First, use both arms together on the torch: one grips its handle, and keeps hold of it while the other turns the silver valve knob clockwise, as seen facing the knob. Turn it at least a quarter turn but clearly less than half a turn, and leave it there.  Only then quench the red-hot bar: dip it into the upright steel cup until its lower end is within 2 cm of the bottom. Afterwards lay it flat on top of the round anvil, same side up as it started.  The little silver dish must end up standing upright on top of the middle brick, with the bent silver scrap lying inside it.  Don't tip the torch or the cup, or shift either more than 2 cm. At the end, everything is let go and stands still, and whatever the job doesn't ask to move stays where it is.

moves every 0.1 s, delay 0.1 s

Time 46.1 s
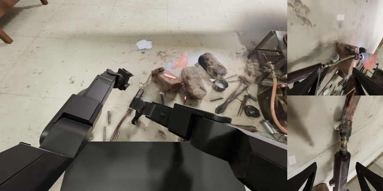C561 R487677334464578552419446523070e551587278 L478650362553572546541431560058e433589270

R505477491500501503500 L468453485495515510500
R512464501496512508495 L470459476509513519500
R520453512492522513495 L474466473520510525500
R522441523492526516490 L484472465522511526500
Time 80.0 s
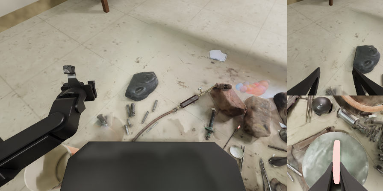C561 R675667195556578526542500409012e620558167 L445611330493550586600499509058e394577242

hold
R500501501500500500522
R501501501500500500522
R500495499500500500519
R499488496
R498478495
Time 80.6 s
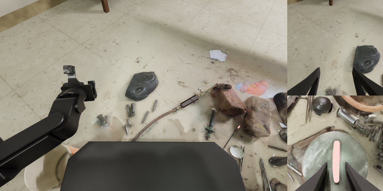C561 R674666194556579526542499409032e620556165 L445611330493550586600499509058e394577242

R497471497
R490464513501498504500
R481461526500497507500
R468470550498494511500
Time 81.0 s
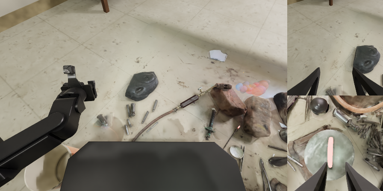C561 R670654191552583521542496409032e622546162 L445611330493550586600499509058e394577242

R459482569497492515500
R449492579499492516504
R446494574498493515500
R440501566498494515500
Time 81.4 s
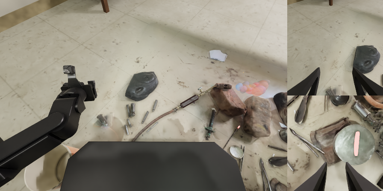C561 R658650209538591515547495412034e628540166 L445611330493550586600499509058e394577242

R441502568498494514500
R442505566498494514500
R442506566498493514500
R444511560496494513500
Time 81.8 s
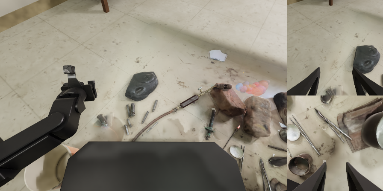C561 R637652230520598509552497415035e634549178 L445611330493550586600499509058e394577242

R445514559496494512500
R447518557496493512500
R450521555496493511500
R458528550494493509500
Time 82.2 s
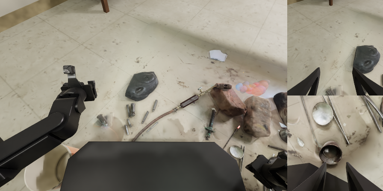C561 R615658251503600503560500420035e636565198 L445611330493550586600499509058e394577242

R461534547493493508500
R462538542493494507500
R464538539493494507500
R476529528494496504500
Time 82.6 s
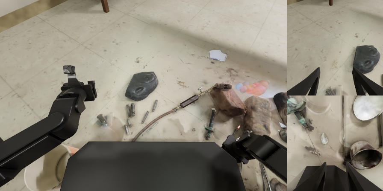C561 R598670269491599493568501426035e631578220 L445611330493550586600499509058e394577242

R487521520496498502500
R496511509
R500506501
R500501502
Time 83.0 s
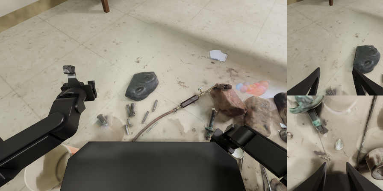C561 R593677275488598488570500429035e626584231 L445611330493550586600499509058e394577242

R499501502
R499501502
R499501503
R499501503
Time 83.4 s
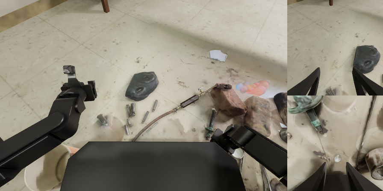C561 R594677275488598488570500429035e626584231 L445611330493550586600499509058e394577242

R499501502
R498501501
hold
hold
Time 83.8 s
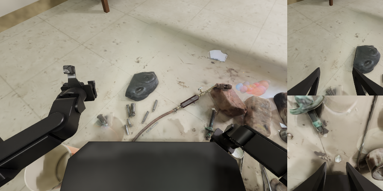C561 R593677276487599488570500428035e626584231 L445611329493550586600499509058e394577241

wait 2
B495499500
B490499501
B485499501
B482499501
B480499502
B480499502
B480499502
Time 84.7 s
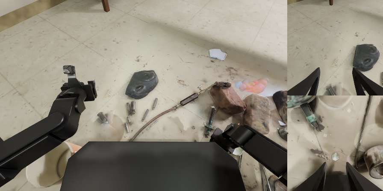C561 R589678278487599488570500428035e622585234 L441612332493550586600499509058e390579244

B480499502
B480499502
B480499502
B480499502
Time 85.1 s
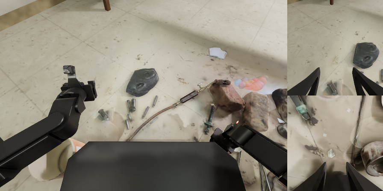C561 R585676271487599488569500428035e617583226 L436610326493550586600499508058e385576238

B480499502
B480499502
B485500507
B489500512
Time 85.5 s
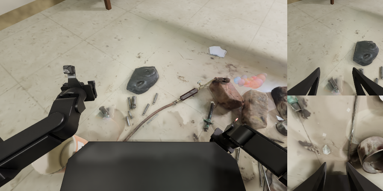C561 R587674273487599488570500428035e620581230 L439608327493550586600499509058e387575239

B494500516
B496500518
B497499519
B497500519
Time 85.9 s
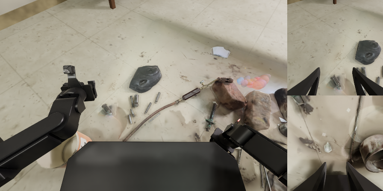C561 R588678275488599488571500429035e621585231 L438612327492550586600499510058e389578239

B498500519
B498500519
B498500519
B498500519
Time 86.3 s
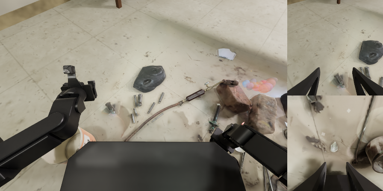C561 R592675274488599488571500429035e625582229 L443609326492550586600499510058e393575237

B498500513
B498499508
hold
hold
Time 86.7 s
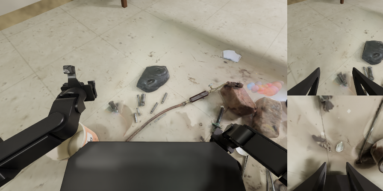C562 R588678273487599488569500428035e620585228 L440613328494550586600499508058e388579241

hold
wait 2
R501508499
R502514498
R502513496
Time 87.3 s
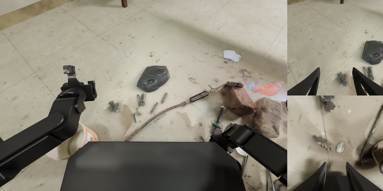C562 R588679273487598489569501428035e620586228 L440613328494550586600499508058e388579241

R502512496499500499506
R502511497500500499506
R502511497
R501510497
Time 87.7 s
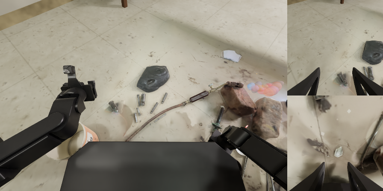C562 R588684272487598489569501428040e618587228 L440613328494550586600499508058e388579241

R502510497
R502510498
R502509498
R502507499
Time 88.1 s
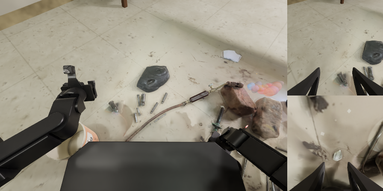C562 R588687271487598488569501428040e617588228 L440613328494550586600499508058e388579241

R501504501
R501502501
R500501502
R500501502
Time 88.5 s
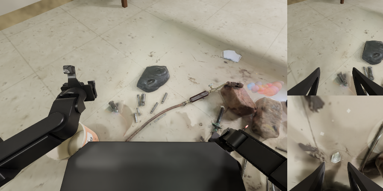C562 R589688270487598488569500428040e617589228 L440613328494550586600499508058e388579241

R500500502
R500500502
R500500502
R500500502
R500500502
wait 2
R500503500
R501506500
R501509499
R502509498
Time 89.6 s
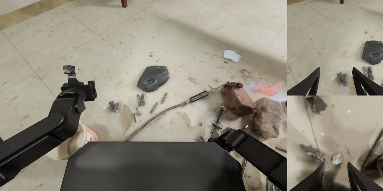C562 R589689271487599489569501428040e616589229 L440613328494550586600499508058e388579241

R501509497
R502509498
R501506498
R501503499
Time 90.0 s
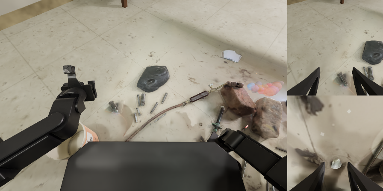C562 R589692270487599489569501428040e615590229 L440613328494550586600499508058e388579241

R501502499
R501502499
R501502499
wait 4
R500501500500500500495
R500501500500500500495
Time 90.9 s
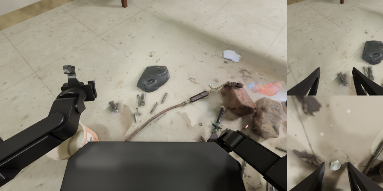C562 R589692270487599488569500428039e615590229 L440613328494550586600499508058e388579241

R500500501500500500490
R500500500500500500490
R500500500500500500490
R500500500500500500490
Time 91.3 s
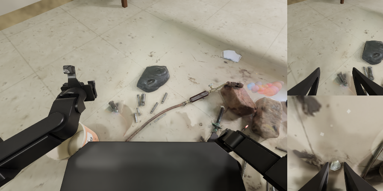C562 R589692270487599488569500428025e615590229 L440613328494550586600499508058e388579241

R500501500500500500490
R500501500500499500491
R500501500500500500492
R500500500500500500495
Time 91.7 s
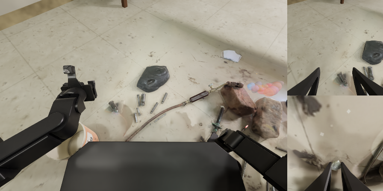C562 R589692270488599488569500428017e615590229 L440613328494550586600499508058e388579241

R500500500500500500495
R500501500500500500505
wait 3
R507491502
R515481504
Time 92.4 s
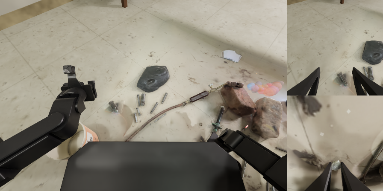C562 R589692270488598488569500428017e616589229 L440613328494550586600499508058e388579241

R521467507
R525459507
R528462507505490499500
R533469503507479497500
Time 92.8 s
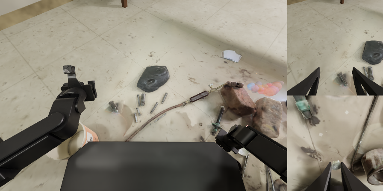C562 R597681273489599489571500430017e623582229 L440613328494550586600499508058e388579241

R543483490508470494500
R544495481508465494500
R541504467507466494500
R540506461507468494500
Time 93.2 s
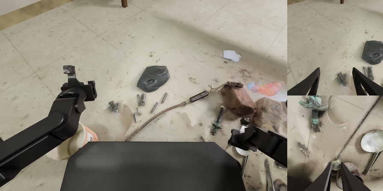C562 R610674274496600503594504467017e633569227 L440613328494550586600499508058e388579241

R535506463504478495500
R529505469501486496500
R517503485500493497500
R511502490498499498500
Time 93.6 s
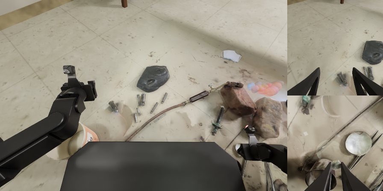C562 R619675264499599511600502497017e638562224 L440613328494550586600499508058e388579241

R508501493
R508501494
R507501494
R507501494
R506501494
R505500497
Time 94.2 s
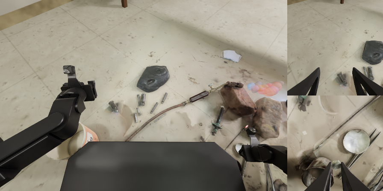C562 R620675263500600510600501497017e638561224 L440613328494550586600499508058e388579241

R502500498
hold
hold
hold
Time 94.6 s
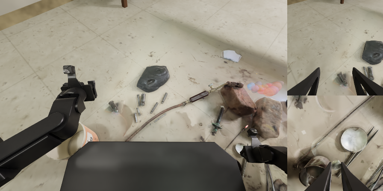C562 R621675262500600509600500497017e639561224 L440613328494550586600499508058e389579241

hold
B502497500
B505493500
B508489500
B511486500
B512485500
B512485500
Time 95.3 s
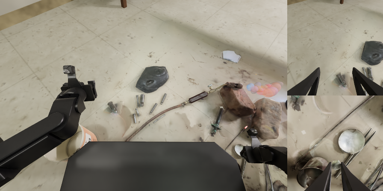C561 R626672263500600509600500498017e644557225 L445609327493550586600499509058e394575239

B512485500
B512485500
B512485501
B512485501
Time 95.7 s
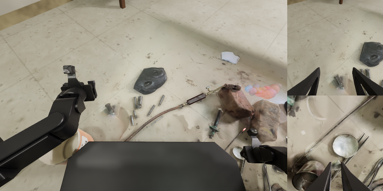C561 R620672259500600509600500496017e637558221 L439610326494550586600499507058e387576238

B509488500
B506492500
B503495500
hold
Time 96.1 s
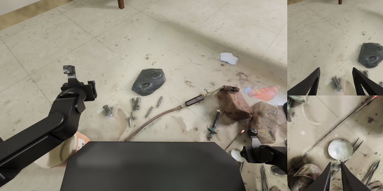C561 R617673262500600509600500498017e634559223 L435610326493550586600499508058e384577238

hold
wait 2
R502508501
R503515501
R505514500
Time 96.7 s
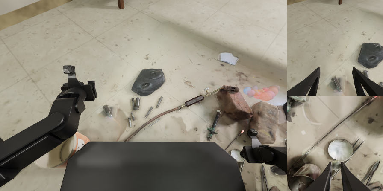C561 R618675261500600508600500498017e634559223 L435610326493550586600499508058e384577238

R500514502
R498513503
R499514503501499500500
R499512502
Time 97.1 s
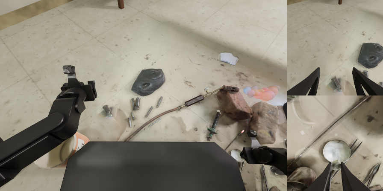C561 R619678261500600509600500498017e633562223 L435610326493550586600499508058e384577238

R499512502
R499511504
R498512504
R497510503
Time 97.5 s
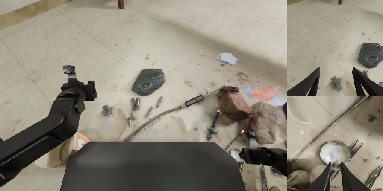C561 R620681261500600509600500498017e631564224 L435610326493550586600499508058e384577238

R497507502
R496504503
R496503503
R496503503
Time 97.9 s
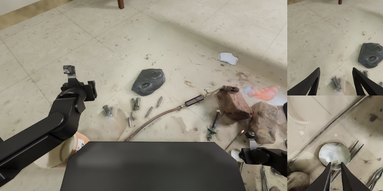C561 R620682260501600509600500498017e631565224 L435610326493550586600499508058e384577238

R496503503
R498503502
hold
hold
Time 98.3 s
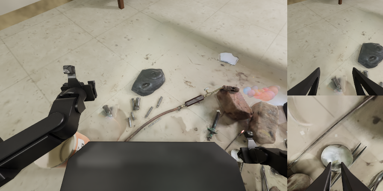C561 R619683261500600509600500498017e630566224 L435610326493550586600499508058e384577238

hold
R500504500
R501507500
R501508500
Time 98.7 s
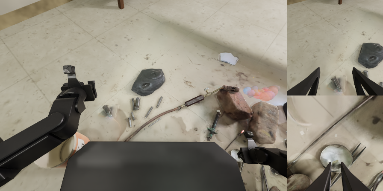C561 R620684261500600509600500498017e630566224 L435610326493550586600499508058e384577238

R501508499
R502508499
R502507499
R501504500
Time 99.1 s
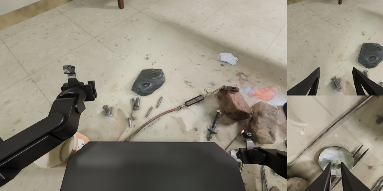C561 R620686261500600509600500498017e629568225 L435610326493550586600499508058e384577238

hold
hold
hold
R500501500500501500514
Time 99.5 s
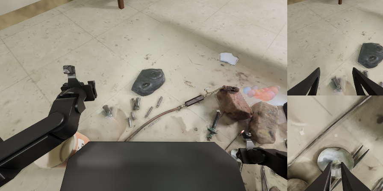C561 R620687261500600509600500498017e628569225 L435610326493550586600499508058e384577238

R500501500500501500512
R506497501500500499508
R513493501500500498500
R520487501501500496500
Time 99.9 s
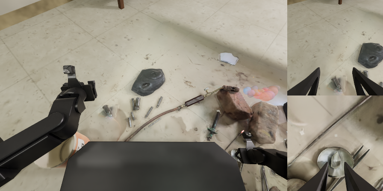C561 R620687261500600509600500498028e629568225 L435610326493550586600499508058e384577238

R523481501501500495500
R513473500502493498515
R497469499504487502515
R488473500508477505537
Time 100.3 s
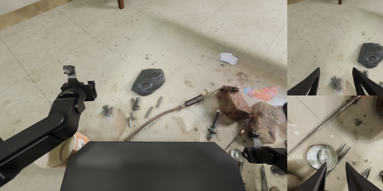C561 R626678262504599513600496506041e633561225 L435610326493550586600499508058e384577238

R486479500510469506529
R489489497509469506530
R491495494508468506516
R495502498508471505510
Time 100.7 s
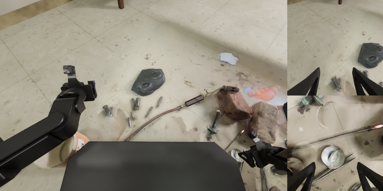C561 R618673264486596526589501546078e636555225 L435610326493550586600499508058e384577238

R504505504508475503500
R506506504506482502500
R503507501503489502500
R499506498501495501500
